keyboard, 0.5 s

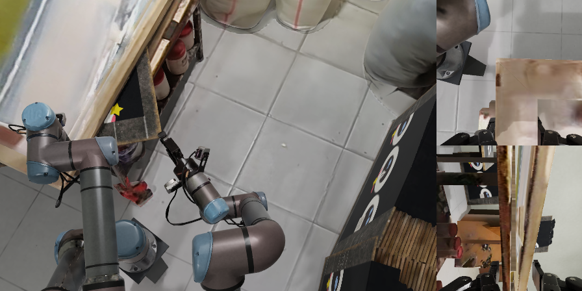R -178 1497 599, -57 2 82, -2 -100 1, 44. L -453 1429 493, -2 100 -4, -92 0 40, 48. Camera 2234, 0 93 36, 100 0 0

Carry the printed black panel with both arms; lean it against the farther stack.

R> a22 f2 w6 x10 L> d1 r29 w2 k2 x18
